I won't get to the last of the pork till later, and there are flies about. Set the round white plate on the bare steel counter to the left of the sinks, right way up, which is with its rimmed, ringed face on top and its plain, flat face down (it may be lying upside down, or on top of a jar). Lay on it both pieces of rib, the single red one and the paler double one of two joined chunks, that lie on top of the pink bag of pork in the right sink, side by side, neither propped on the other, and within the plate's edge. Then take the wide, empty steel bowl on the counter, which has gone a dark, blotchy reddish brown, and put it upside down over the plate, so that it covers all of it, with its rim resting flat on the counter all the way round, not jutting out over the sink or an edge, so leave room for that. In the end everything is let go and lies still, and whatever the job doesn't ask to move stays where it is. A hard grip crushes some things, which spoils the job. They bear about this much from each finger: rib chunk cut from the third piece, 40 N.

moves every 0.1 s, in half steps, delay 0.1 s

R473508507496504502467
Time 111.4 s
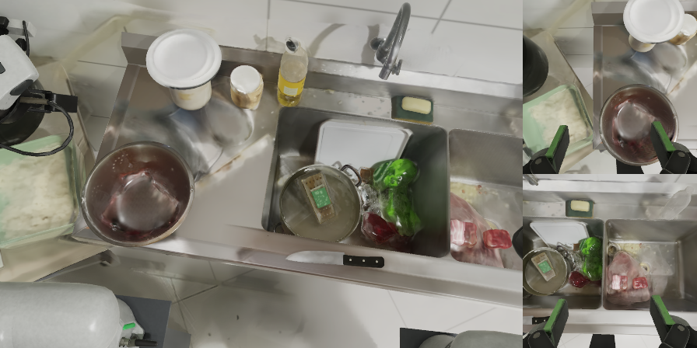C568 R631666328506588548600498491091e600622180 L411664352505587549599501488091e412622201

R444516514493506507467
R418522522489510509468
R425520523490508510486
R421520525486508512500
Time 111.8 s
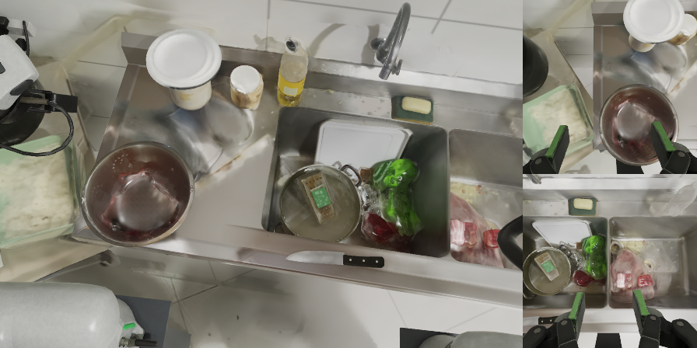C568 R625668329506589546599499489058e600621181 L411664352505587549599501488091e412622201

R417520527487508515500
R407518530486510517500
R424510527488508513500
R421512528488508513500
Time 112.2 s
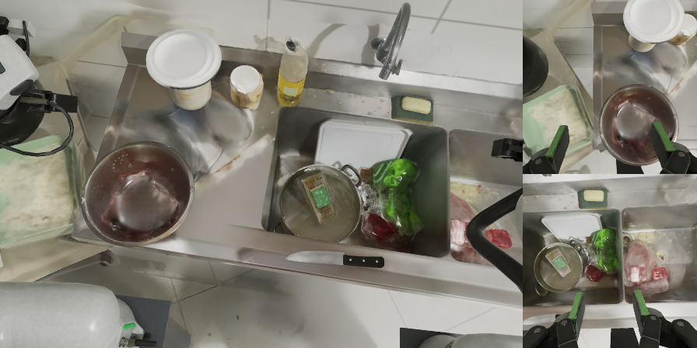C568 R612673332503591540599503484058e601616186 L411664352505587549599501488091e412622201

R416512528488510513500
R405516530487510515500
R421512528490508515500
R419514531490508515500
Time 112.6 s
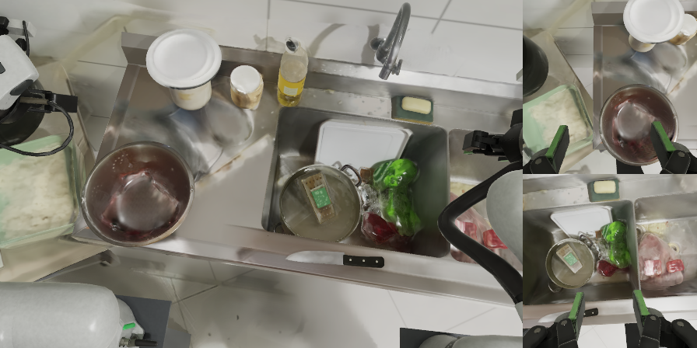C568 R603675334501593536598507481058e602612191 L411664352505587549599501488091e412622201

R415516533490508517500
R404518538489508519500
R421514532491506516500
R418516535491506516500
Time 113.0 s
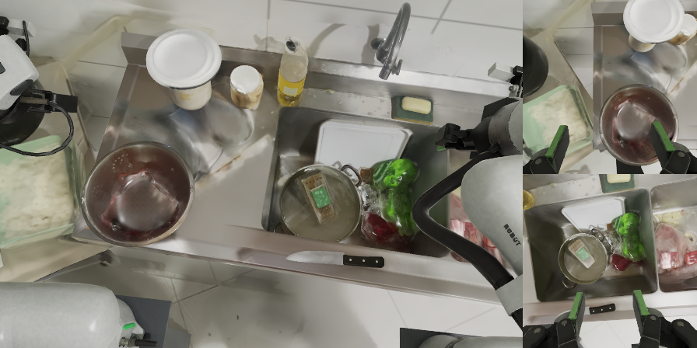C568 R591679337496595531597512477058e603607198 L411664352505587549599501488091e412622201

R413518536492508519500
R402520538492508521500
R419516531493506517500
R418518532492506519500
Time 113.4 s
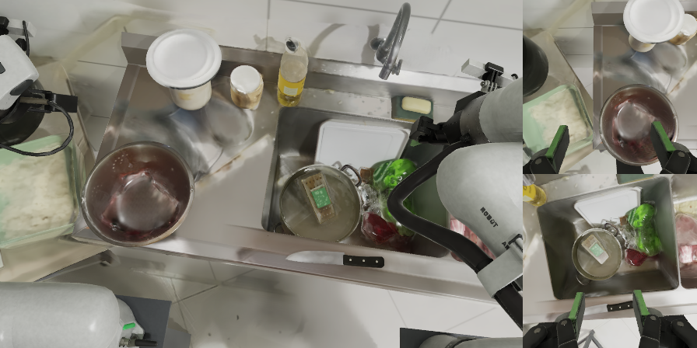C568 R581682340491595529595517474058e603603204 L411664352505587549599501488091e412622201

R413518536492506521500
R402522538493506524500
R418516532494506518500
R417520534493506520500
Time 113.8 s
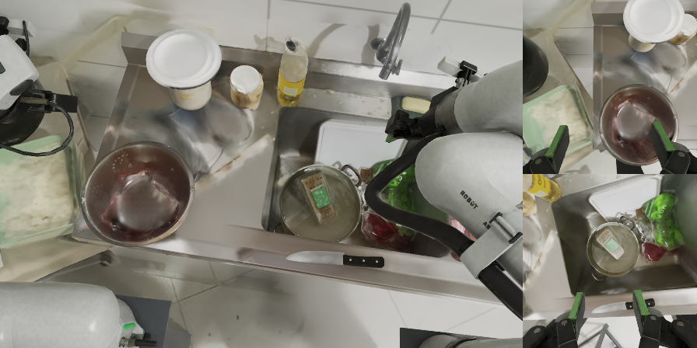C568 R571686344483595527593524472058e604600212 L411664352505587549599501488091e412622201

R411520535494506523500
R402522538494506525500
R421518532495504521500
R417520534495504521500
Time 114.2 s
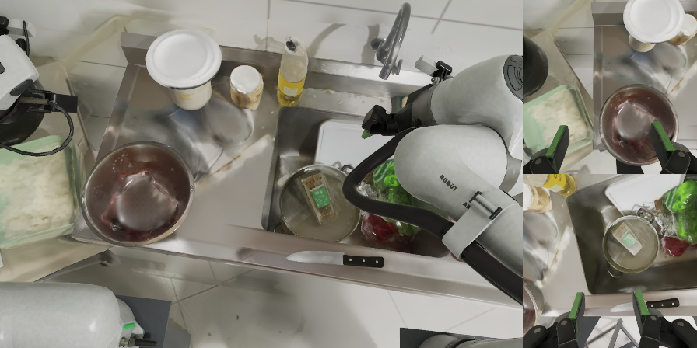C568 R560689347475594525590532470058e604597220 L411664352505587549599501488091e412622201

R413522536495504524500
R401524540497504528500
R420518534497502522500
R420520536499500522500
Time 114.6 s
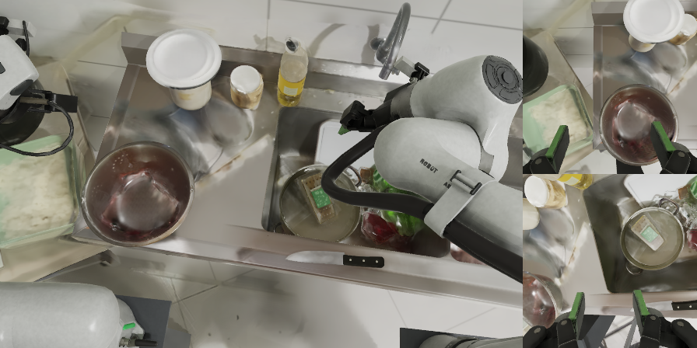C568 R547694351465591524585541467058e604595230 L411664352505587549599501488091e412622201

R417520541500500524500
R407522544502500528500
R424520537501500523500
R424522544501500523500
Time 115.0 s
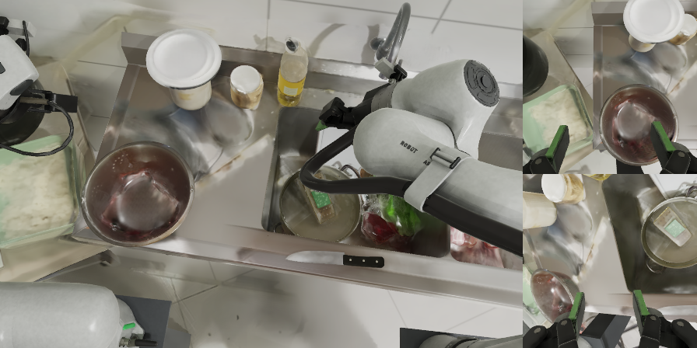C568 R538697354457587524580550466058e602594238 L411664352505587549599501488091e412622201

R421522549503500527500
R412522555505500531500
R431518549504498522500
R432522554505500523500
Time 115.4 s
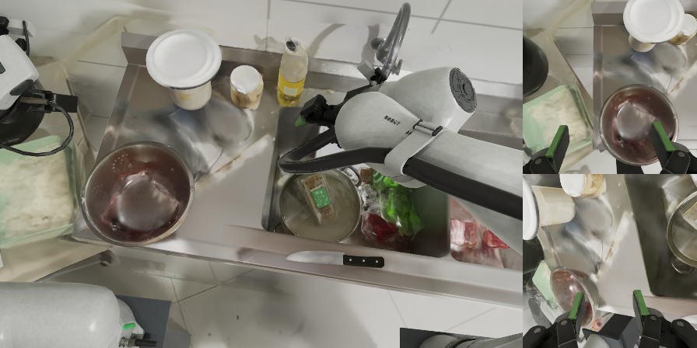C568 R527700358446580525573559466058e600595248 L411664352505587549599501488091e412622201

R427522561507500527500
R420522568511500530500
R437520558508500523500
R438522566510502524500
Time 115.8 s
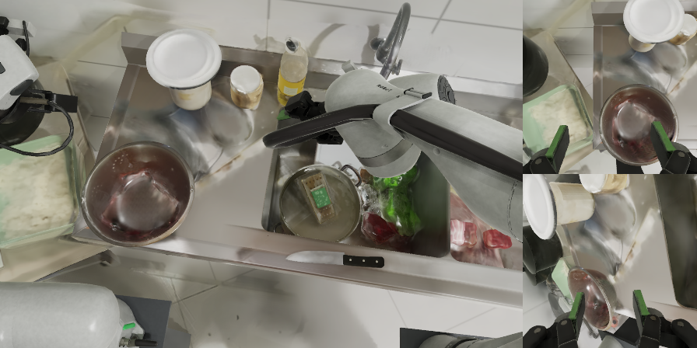C568 R517704364436572527565569468058e596597258 L411664352505587549599501488091e412622201

R434522571512502528500
R429522575512502531500
R426524580516502533500
R426526587518504537500
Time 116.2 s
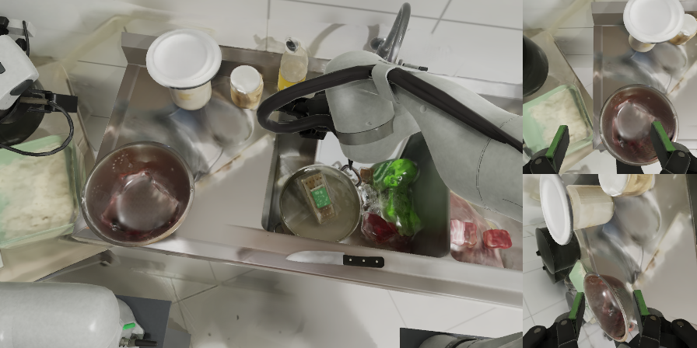C568 R507708372426560531553580472058e592601270 L411664352505587549599501488091e412622201

R438524581518506533500
R441524586520508534500
R439524589523512536500
R451516576520510531500
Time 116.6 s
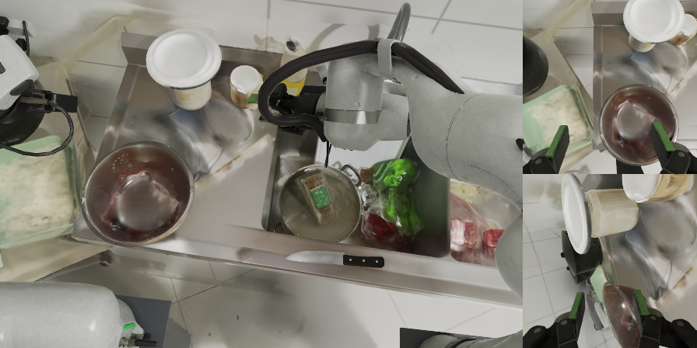C568 R499712380419545537539589477058e588607280 L411664352505587549599501488091e412622201

R450520577522514531500
R445520581524518535500
R455512566520516527500
R455520566521516525500
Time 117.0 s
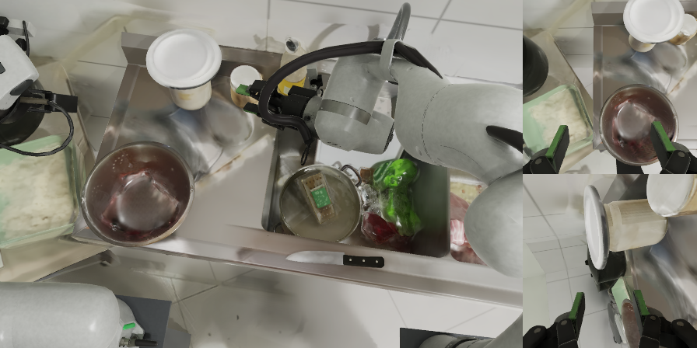C568 R492715389416527546523596484058e585614290 L411664352505587549599501488091e412622201

R455518566521518525500
R457514560523518523500
R460520553517514517500
R463520545512510511500
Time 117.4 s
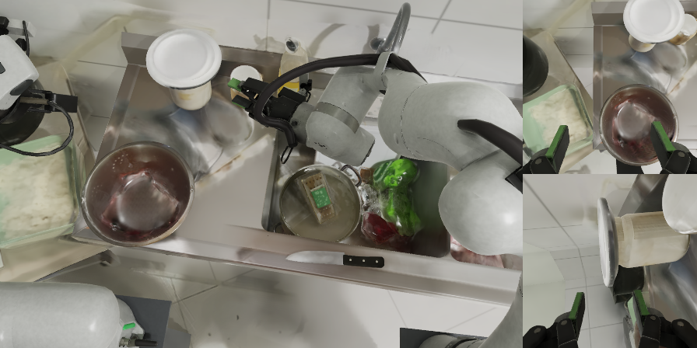C568 R486718395417513554510599492058e582621297 L411664352505587549599501488091e412622201

R467516543510508507500
R471510538508508506500
R476506534507508505500
R479506529507506505500
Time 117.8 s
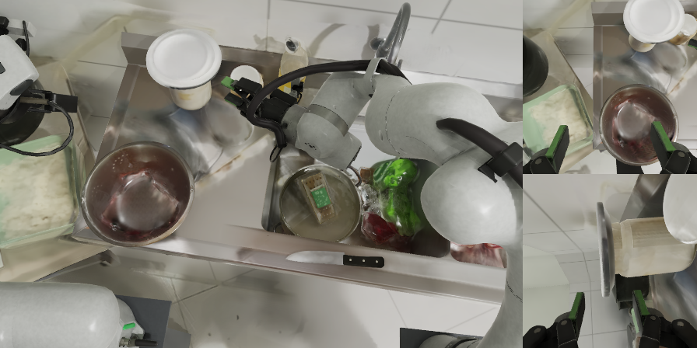C568 R482721399418508556506600494058e580627301 L411664352505587549599501488091e412622201

R480504528507506505500e498530520
R483506527507506505500e499530522
R481506526507506505500
R487504525505508503500
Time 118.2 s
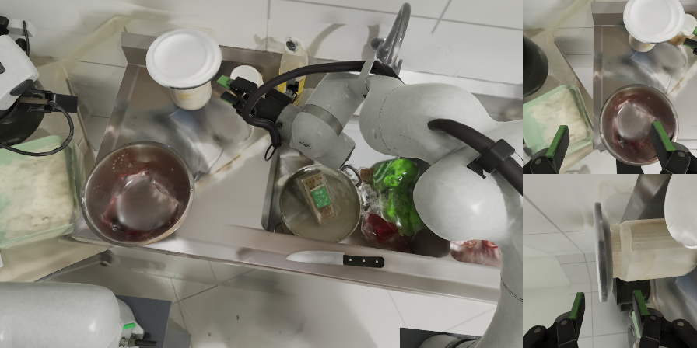C568 R479723401418507557505600496058e579630303 L411664352505587549599501488091e412622201

R492500521505508503500
R496496519505506503500
R498494516505506503500
R498492516503506502500
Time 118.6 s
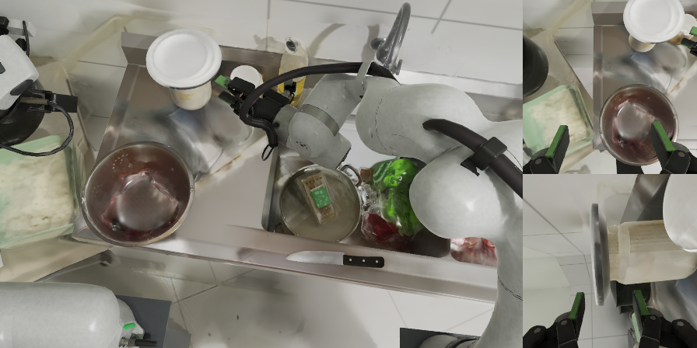C568 R478724402418506557504600496058e578632304 L411664352505587549599501488091e412622201

R500492514503506502500
R499496512
R499498509
R501502506
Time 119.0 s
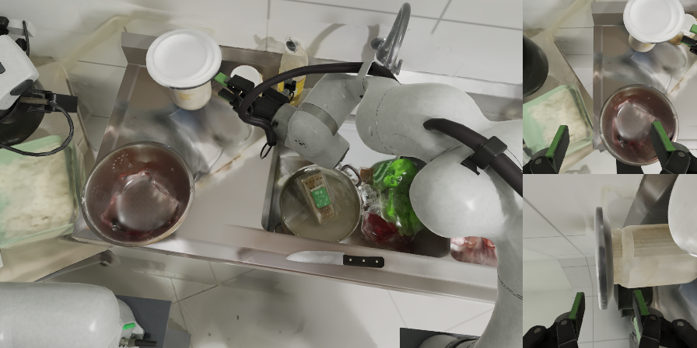C568 R478723403419505559504600497058e578632304 L411664352505587549599501488091e412622201

hold
hold
hold
hold
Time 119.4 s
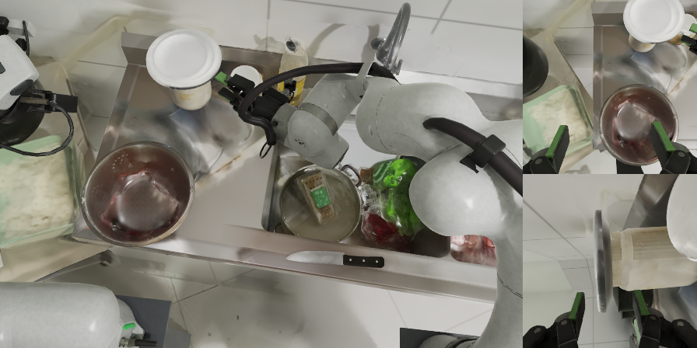C568 R478723404420504560503600497058e578633305 L411664352505587549599501488091e412622201

hold
R480492510
R459488523
R442492537
R431502544
R444510534
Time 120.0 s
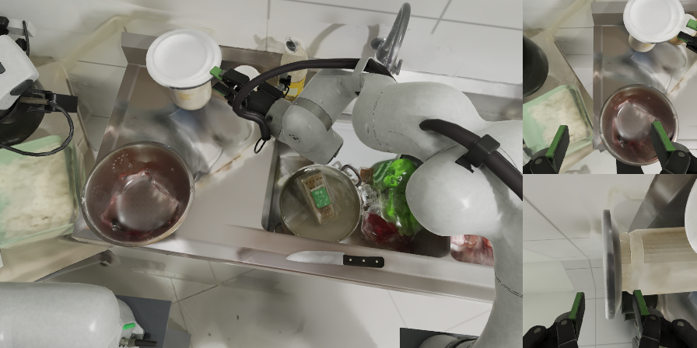C568 R474720407420503560502600499058e577635305 L411664352505587549599501488091e412622201

R462514522e482538514
R482516512e493524510
R493512507
R499506504497498498460
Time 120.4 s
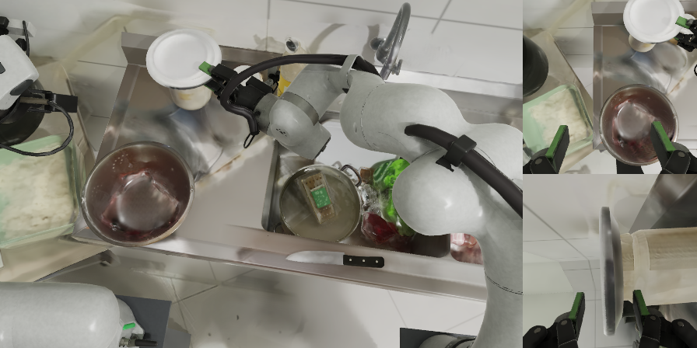C568 R468721410420503560502600499058e575640307 L411664352505587549599501488091e412622201

R499504502498498499460
R497502500498498499460
R497502498498498499461
R497502498498498499478
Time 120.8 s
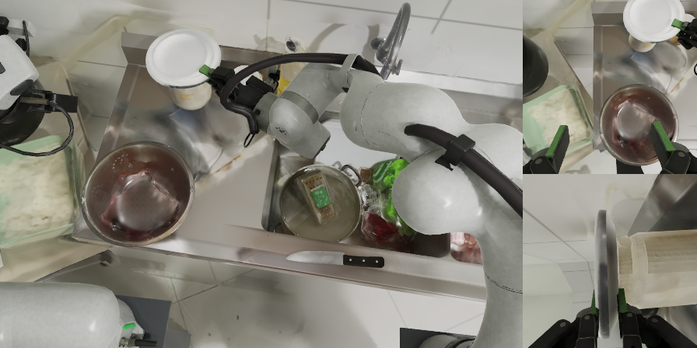C568 R468722411420503560503600498022e575640307 L411664352505587549599501488091e412622201

R498504496500498500478
R498504496500498500478
R500504497
R500504497
R500504497
R500504497
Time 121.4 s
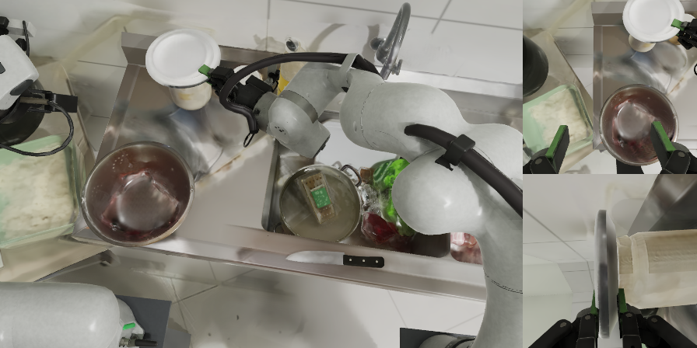C568 R468722411420504560503600498022e575640307 L411664352505587549599501488091e412622201

R504470491
R509438484498496499490
R526438460497494498490
R545442436496492495490
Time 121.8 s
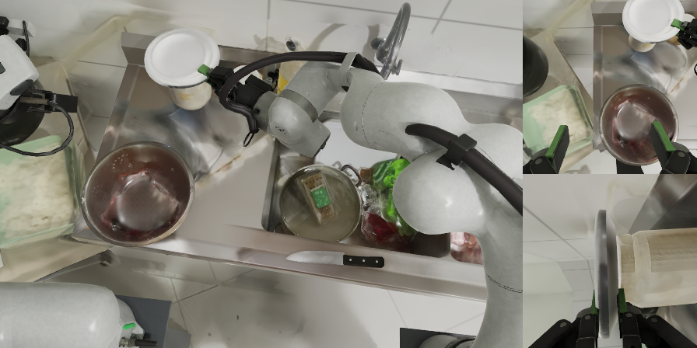C568 R468720411419504559503600498022e575639307 L411664352505587549599501488091e412622201

R564454413495490494490
R560466420496492495490
R565470416496490495490
R567472410498490496490
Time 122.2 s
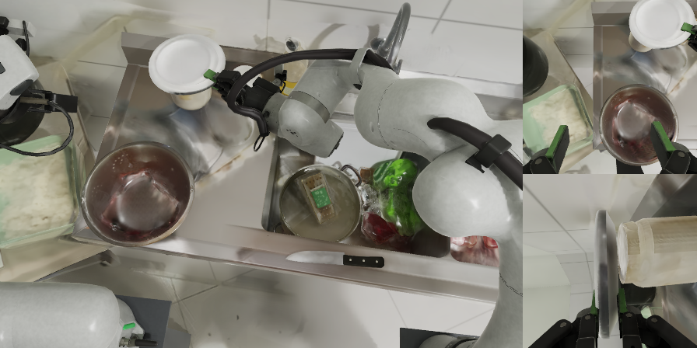C568 R473717403417507555506600496022e579631304 L411664352505587549599501488091e412622201

R571472403498488496490
R561470418498492499490
R564470418497492498490
R564472413497492498490
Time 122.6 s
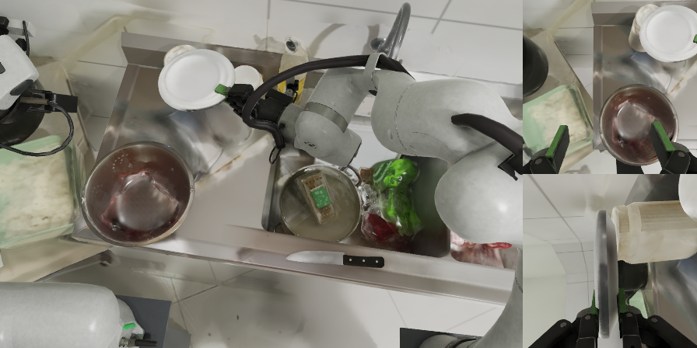C568 R480718392414511550510599495022e584623299 L411664352505587549599501488091e412622201

R570474405496490495490
R561472421498492496490
R554498428494490491490
R543524433493486485490
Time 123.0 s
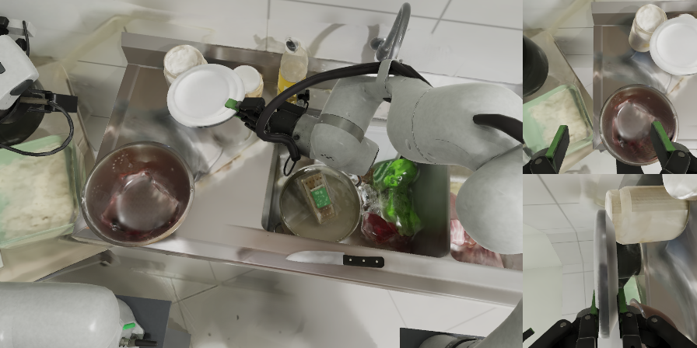C568 R486719383412514546513599494022e587618296 L411664352505587549599501488091e412622201

R537540438491484481490
R531528456493490485490
R521526473494492488490
R513526485495494489490
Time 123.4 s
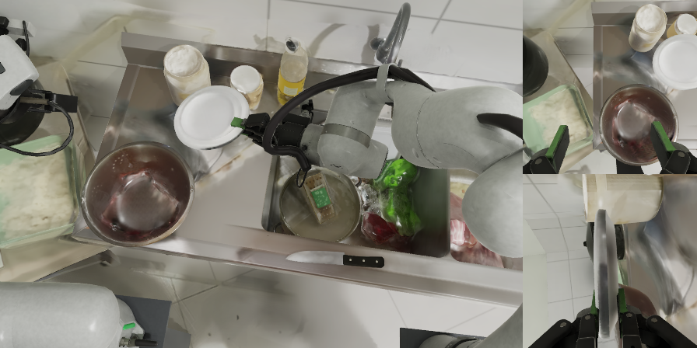C568 R489726375410523537521597492022e588617295 L411664352505587549599501488091e412622201

R509530491495494489490
R505530496495494489490
R502528501494496491490
R501522506496498492490
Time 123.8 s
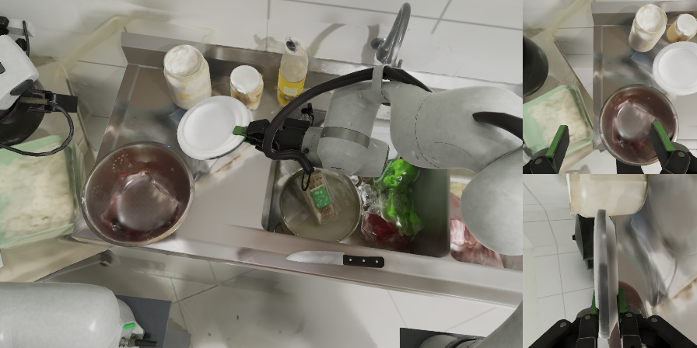C568 R489731373410529533527596491022e587618295 L411664352505587549599501488091e412622201

R498518506497498493490
R498516506497498493490
R498514506497498493490
R500514507497500493490
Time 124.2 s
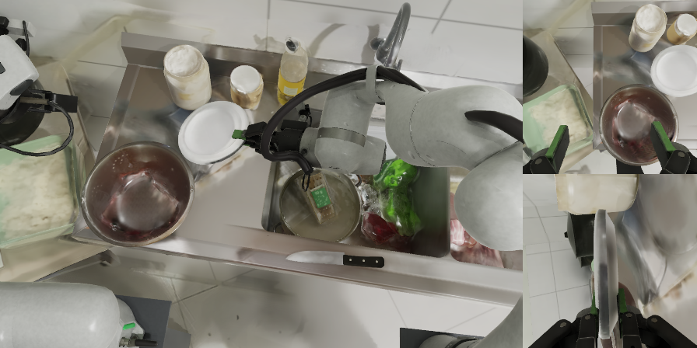C568 R489735372410532530530595490022e587620297 L411664352505587549599501488091e412622201

R500508507
R501504508
R503498507
R504496508
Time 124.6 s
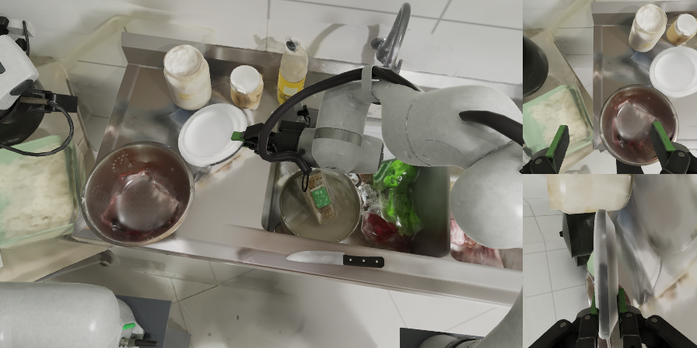C568 R488737372411534529532594489022e586621298 L411664352505587549599501488091e412622201

R504494508
R505494506
R504494505
R502494501
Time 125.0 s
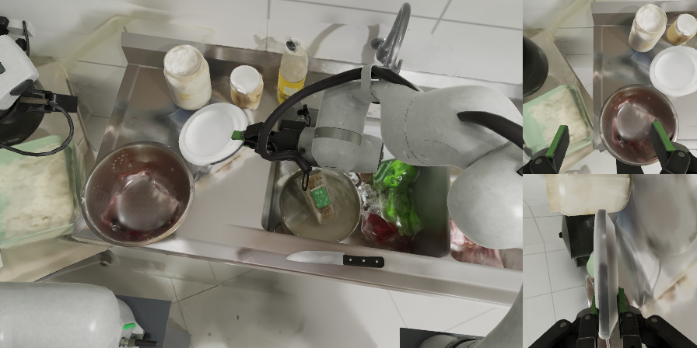C568 R489737373411534530532594489022e585621298 L411664352505587549599501488091e412622201

R503492500
R503492500
R504492498
R504492498
